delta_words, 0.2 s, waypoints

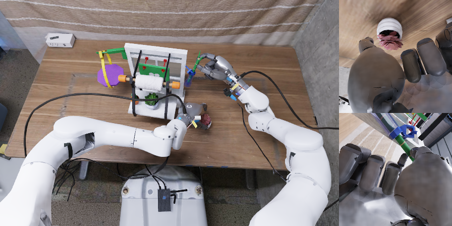R 110 667 557, -98 -16 -7, 10 -20 -97, 8, tips -32 -156 228, -28 -170 228, -14 -149 135, 6 -152 126, 27 -155 120. L 154 877 412, 40 91 1, -4 1 100, 76, tips -52 125 235, -54 212 234, -9 138 133, 10 140 129, 36 142 125. Camera 947, 0 89 45, 100 0 0

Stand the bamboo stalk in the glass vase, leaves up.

R left 2 down 6 near 1 tipaway 0 close 8t500500500m500500500l500500500 L right 0 tipaway 0 open 2t500500500i500500500
